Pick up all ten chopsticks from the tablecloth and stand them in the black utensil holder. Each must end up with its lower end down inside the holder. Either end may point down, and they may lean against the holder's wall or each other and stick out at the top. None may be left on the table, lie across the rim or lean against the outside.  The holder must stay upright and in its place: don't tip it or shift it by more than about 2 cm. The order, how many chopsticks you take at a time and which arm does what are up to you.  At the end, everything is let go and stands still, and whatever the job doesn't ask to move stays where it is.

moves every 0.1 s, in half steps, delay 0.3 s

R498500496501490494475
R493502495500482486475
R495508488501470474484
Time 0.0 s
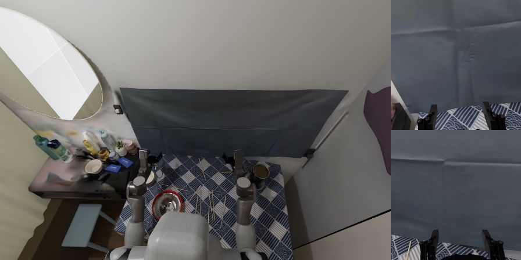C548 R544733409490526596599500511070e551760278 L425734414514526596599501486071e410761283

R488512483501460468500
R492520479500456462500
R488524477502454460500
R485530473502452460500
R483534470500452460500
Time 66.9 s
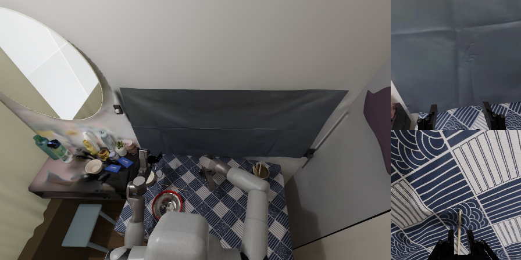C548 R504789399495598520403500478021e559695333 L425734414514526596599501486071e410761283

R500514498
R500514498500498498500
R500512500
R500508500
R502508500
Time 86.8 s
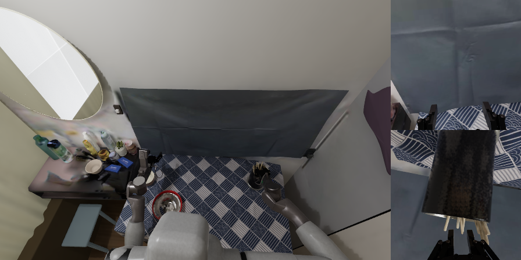C548 R589748390510555583401516502021e611695261 L425734414514526596599501486071e410761283

R500450498
R492426463
R488422425
R485442399e472558390
R487462393e459542384
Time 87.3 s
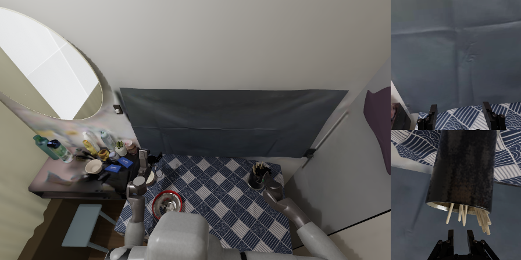C548 R589743388510556582401516501021e611697258 L425734414514526596599501486071e410761283

R490496405
R492500428
R494500464
R499498488e497486486
R496500498e504484498
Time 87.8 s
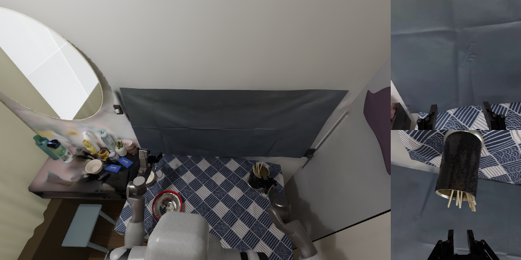C548 R587734365510555583401516501021e604708236 L425734414514526596599501486071e410761283

R496502498
R494500499
R496498498
R496498498
hold
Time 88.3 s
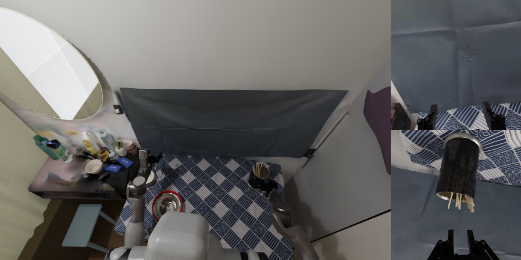C548 R587734362510555583401515501021e602707232 L425734414514526596599501486071e410761283

hold
hold
hold
hold
hold
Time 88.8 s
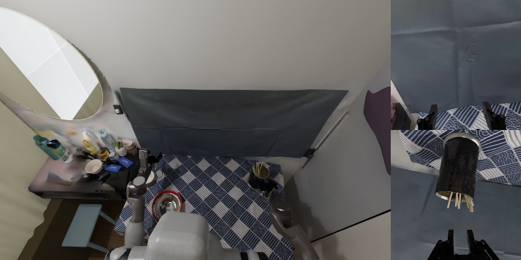C548 R586733362509555583401515501021e602707232 L425734414514526596599501486071e410761283

hold
hold
hold
hold
hold
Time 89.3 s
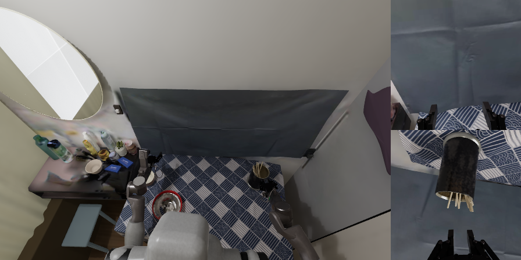C548 R586733362509555583401515501021e602707232 L425734414514526596599501486071e410761283

hold
hold
hold
hold
hold
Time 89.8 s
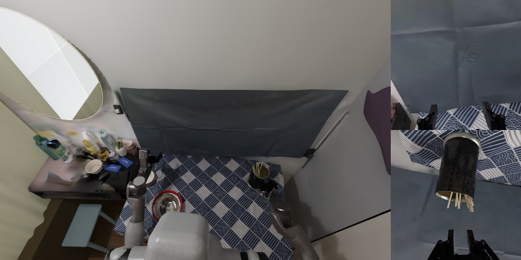C548 R586733362509555583401515501021e602707232 L425734414514526596599501486071e410761283

done
